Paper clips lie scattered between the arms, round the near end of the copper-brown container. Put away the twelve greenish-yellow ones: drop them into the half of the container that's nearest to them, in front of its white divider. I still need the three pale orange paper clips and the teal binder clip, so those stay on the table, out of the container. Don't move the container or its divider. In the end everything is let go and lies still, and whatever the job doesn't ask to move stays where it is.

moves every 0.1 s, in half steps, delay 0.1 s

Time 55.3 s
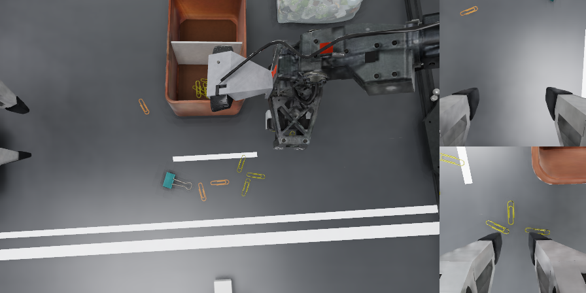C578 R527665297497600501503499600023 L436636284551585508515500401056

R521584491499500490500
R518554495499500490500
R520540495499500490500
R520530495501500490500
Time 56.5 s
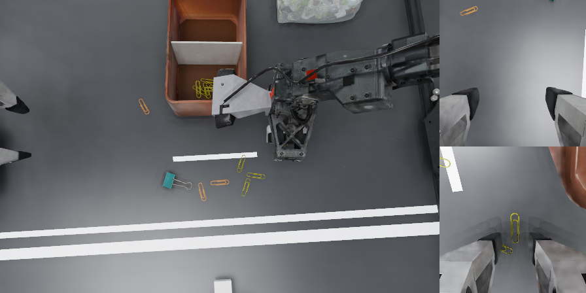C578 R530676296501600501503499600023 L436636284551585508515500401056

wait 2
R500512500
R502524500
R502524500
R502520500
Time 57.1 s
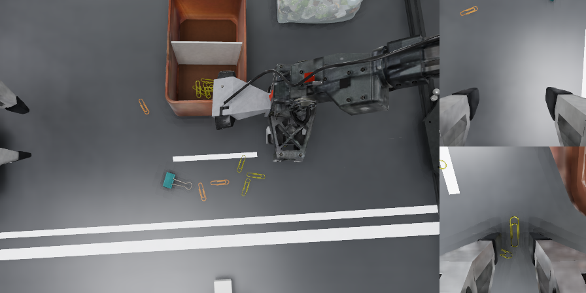C578 R530678296501600501503499600023 L436636284551585508515500401056

R500512500
R500514502
R502512500500498500495
R502512500500498500495
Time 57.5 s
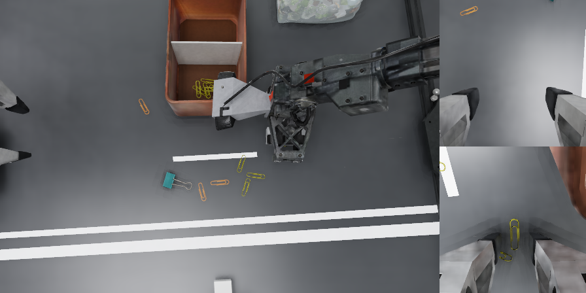C578 R529678296501600501503499600023 L436636284551585508515500401056

R504512500500500498487
R502510500500500500490
R504510506500500500486
R505512510500502498491
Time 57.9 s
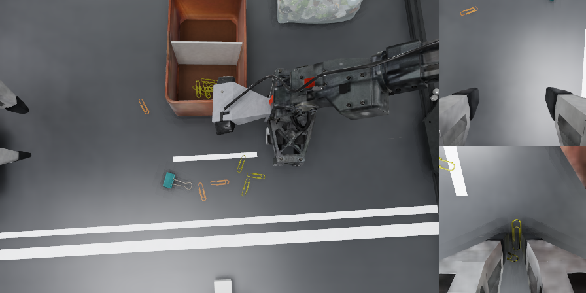C578 R529678295500600500502500600006 L436636284551585508515500401056

R505490512
R503468512
R493416516
R473364518
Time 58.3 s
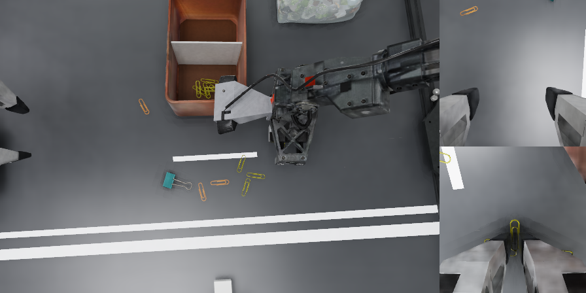C578 R530672296504600500503499600006 L436636284551585508515500401056

R448336531500500506496
R433332542500498506496
R404370560500500506496
R381404577500500506496
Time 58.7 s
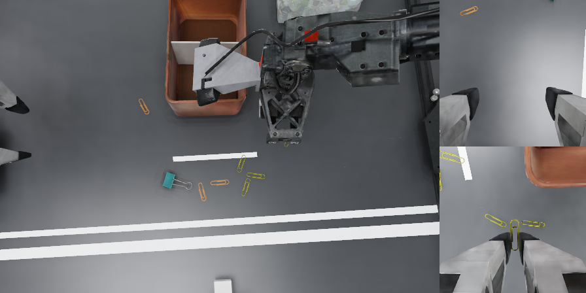C578 R521650301503600500502500600006 L436636284551585508515500401056

R381484577
R393542569
R427586545
R452604529
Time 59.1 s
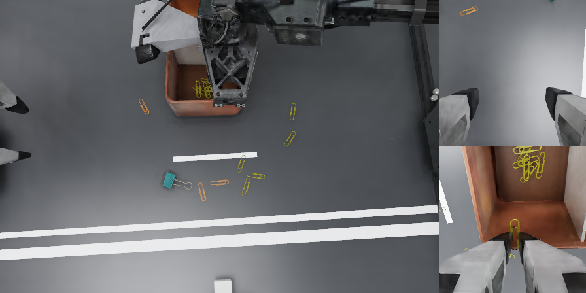C578 R503658312504600500502500600006 L436636284551585508515500401056

R471578516502498506496
R485552511
R495520508
R497504508
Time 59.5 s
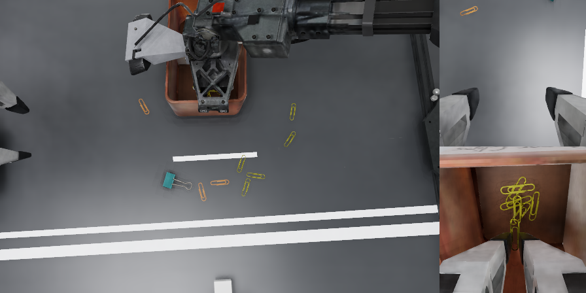C578 R501668313503600500501500600006 L436636284551585508515500401056

R496494506
R498494506
R498492506
R498490506
R498492506
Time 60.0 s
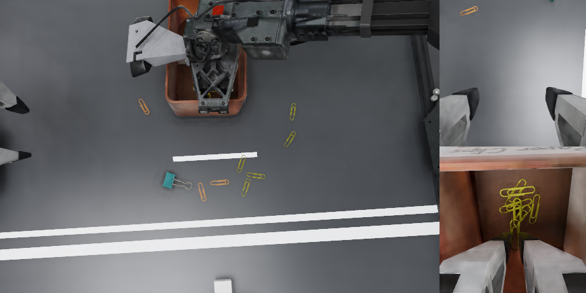C578 R501668313503600500501500600006 L436636284551585508515500401056

R496490504
R498494502
R498494502
R498494500
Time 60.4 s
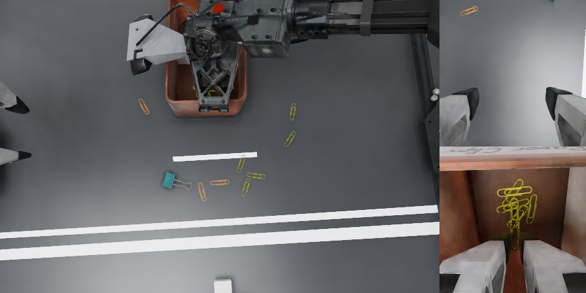C578 R501668314502600500501500600006 L436636284551585508515500401056

R500492502
R498494500
R498494500
R500494500
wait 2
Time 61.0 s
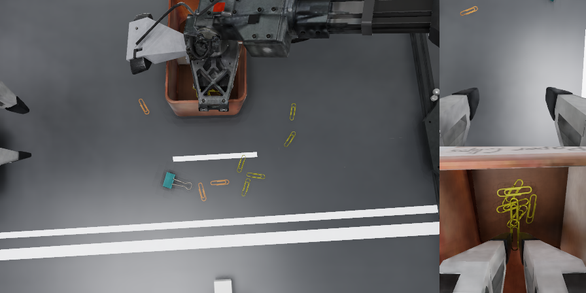C578 R500668314502600501501499600006 L436636284551585508515500401056

hold
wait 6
R500478498500500500514
R500458500500500500508
R505408486500502502505
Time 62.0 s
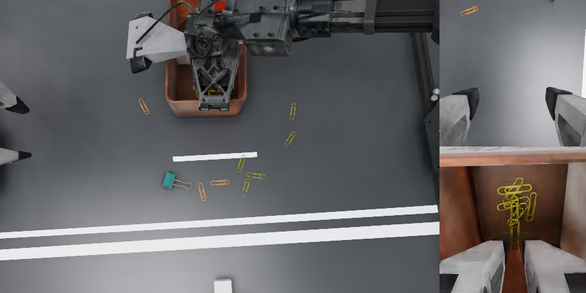C578 R501665314503600500501500600014 L436636284551585508515500401056

R506368474500504504500
R522378435502506504510
R541414398502506502510
R554486369500506500507
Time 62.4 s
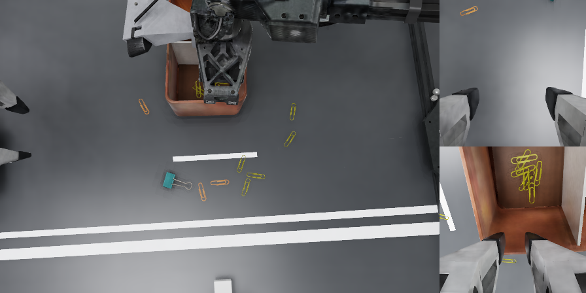C578 R507645303501600501507499600023 L436636284551585508515500401056

R565540358500504498500
R560592374500506498500
R555622389500506500500
R543634419500506498500
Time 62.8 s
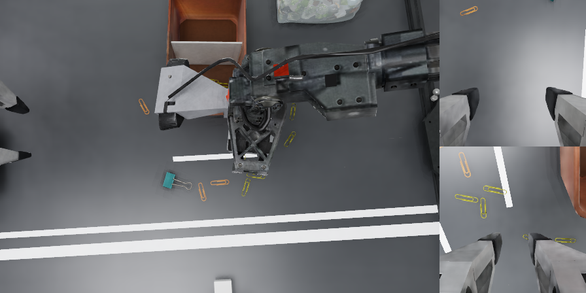C578 R517658281500600500511500599023 L436636284551585508515500401056

R534630440
R520608467
R515586485
R508552497
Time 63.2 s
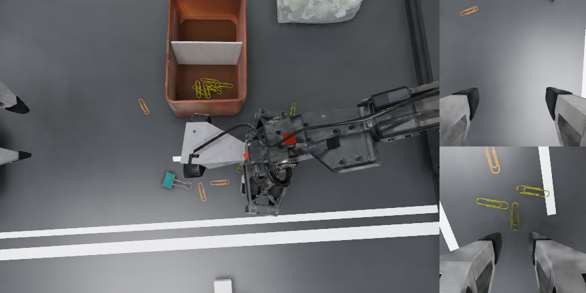C578 R519672275499600500511500599023 L436636284551585508515500401056

R508534499
R508524499
R508522501
R508522501
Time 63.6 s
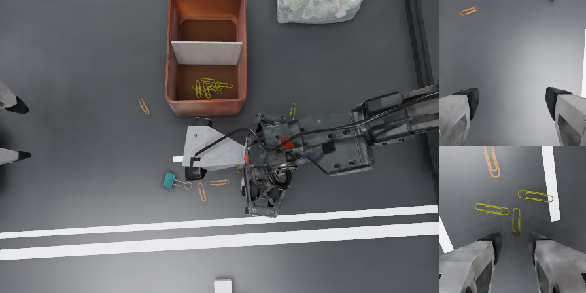C578 R519674275499600500511500599023 L436636284551585508515500401056

R508522501
R506516500
R504508500
R500506498
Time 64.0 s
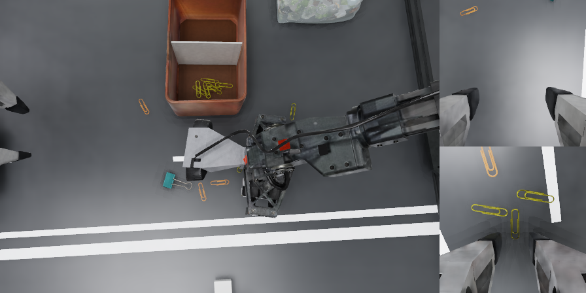C578 R520676275501600500512500599023 L436636284551585508515500401056

hold
hold
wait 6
R500510502
R498518504500502500500
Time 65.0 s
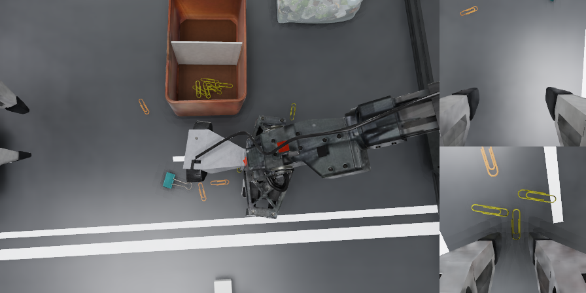C578 R520676274501600500512499599023 L436636284551585508515500401056

R502522502
R502518502
R504514502
R506514502
